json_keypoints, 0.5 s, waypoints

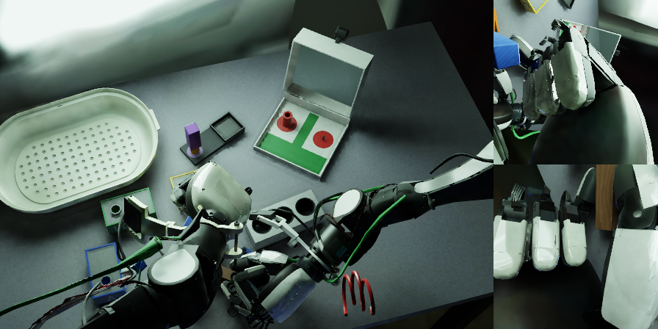R 315 67 23, 39 41 -82, 72 -69 0, 17, tips 42 94 67, 45 51 72, 24 75 5, 38 73 -10, 51 70 -25. L 355 109 169, -2 1 -100, 72 -69 -2, 21, tips 35 -92 74, 37 -45 76, 22 -73 12, 37 -72 -1, 51 -71 -14. Camera -18 164 1008, 46 -17 -87, -35 -94 0
{"right": {"points": [267.7, 17.9, 121.8, 301.4, 80.0, 23.0, 327.9, 54.7, 23.0], "thumb": [41.9, 93.9, 66.8], "index": [44.9, 51.3, 71.5], "middle": [24.1, 75.0, 4.9], "ring": [38.0, 72.7, -9.9], "little": [50.8, 69.5, -25.4]}, "left": {"points": [356.7, 107.8, 288.9, 369.4, 95.4, 168.5, 339.8, 123.6, 169.4], "thumb": [35.0, -91.9, 73.8], "index": [37.2, -45.0, 76.3], "middle": [22.0, -72.8, 12.2], "ring": [37.0, -72.0, -0.6], "little": [51.4, -70.6, -13.8]}}

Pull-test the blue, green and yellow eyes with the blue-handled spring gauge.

{"right": {"points": [268.5, 19.0, 120.5, 307.7, 72.3, 19.9, 322.0, 58.3, 20.1], "thumb": [42.0, 94.1, 66.8], "ring": [38.1, 72.7, -9.8]}, "left": {"points": [355.8, 108.6, 274.5, 363.0, 102.3, 154.4, 347.0, 117.8, 154.7], "thumb": [35.0, -92.1, 73.7], "index": [37.2, -44.8, 76.3]}}
